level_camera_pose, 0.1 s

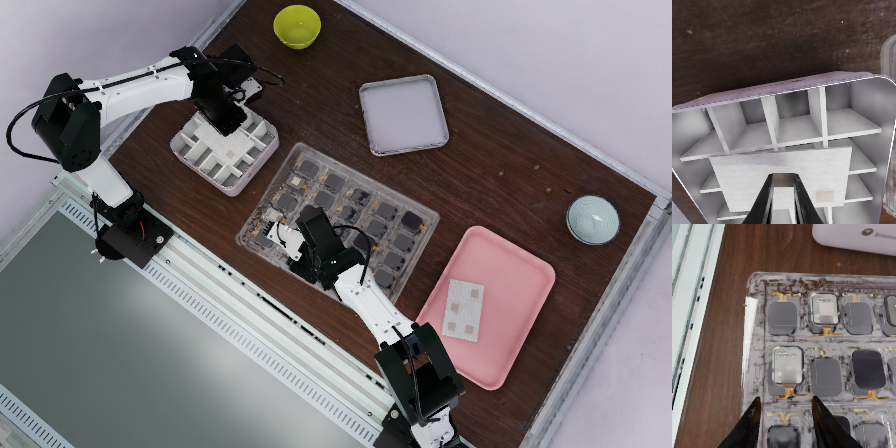R -82 1121 267, -45 84 30, 49 -5 87, 41. L -238 1092 547, 5 100 4, 68 0 -73, 16. Camera 1175, 0 96 28, 100 0 0
R480780317455584530549495587041 L441773387505600504568500427016

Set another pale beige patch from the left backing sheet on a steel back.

R487770318450575543544479587040 L444766381514599510560499420011
